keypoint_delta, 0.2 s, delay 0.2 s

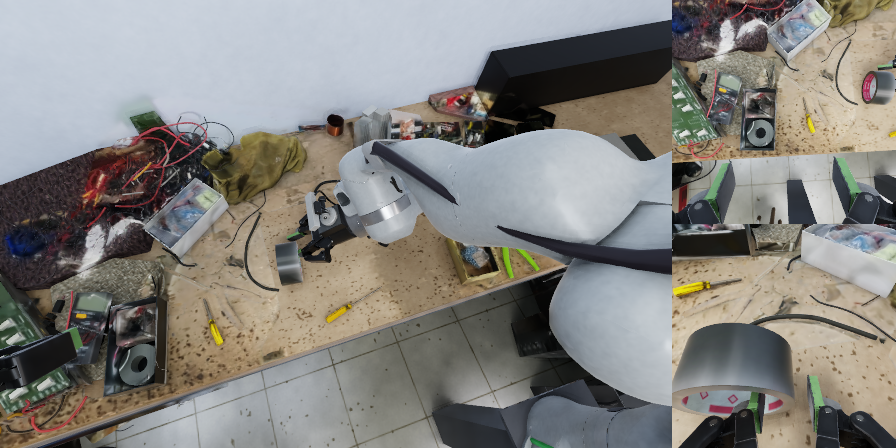R -103 729 309, -83 53 -15, -17 0 99, 41. L -338 386 40, -13 88 45, 96 -1 29, 88. Camera 775, 0 89 45, 100 0 0

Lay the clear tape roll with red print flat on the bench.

R501498500501500494500500503
